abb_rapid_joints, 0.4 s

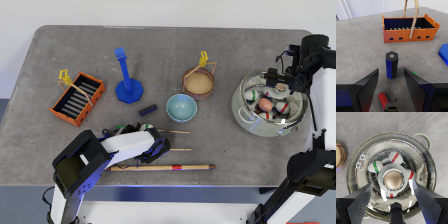R joints -11 108 114 -73 -1 0, 424 -389 204, 33 -7 -94, -20 -98 0, 72. L joints -50 118 71 -72 -58 -127, 291 187 54, 46 75 -47, 86 -51 2, 47. Camera -6 -1 852, 45 -1 -89, 1 -100 2
T_ROB_R: MoveAbsJ [-11.3,107.7,113.6,-73.5,-1.1,-0.3], vmax, fine, tool0;
T_ROB_R: g_MoveTo 72.3;
T_ROB_L: MoveAbsJ [-49.9,118.1,71.1,-72.0,-58.1,-126.6], vmax, fine, tool0;
T_ROB_L: g_MoveTo 47.3;

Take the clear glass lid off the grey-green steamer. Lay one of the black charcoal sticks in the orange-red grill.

T_ROB_R: MoveAbsJ [-11.2,108.0,110.8,-69.9,-1.0,0.0], vmax, fine, tool0;
T_ROB_R: g_MoveTo 71.5;
T_ROB_L: MoveAbsJ [-47.3,117.5,68.3,-66.3,-60.0,-121.5], vmax, fine, tool0;
T_ROB_L: g_MoveTo 46.2;
